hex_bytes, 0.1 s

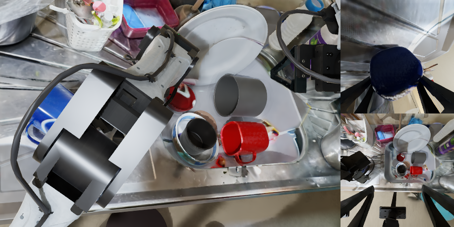R 398 389 376, -13 88 46, 97 1 25, 98. L 85 642 358, -55 83 -4, -39 -30 -87, 78. Camera 695, 34 79 50, 92 -40 0

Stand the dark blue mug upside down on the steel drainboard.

80080080080080080000079F7DA7B688387A6D89F0
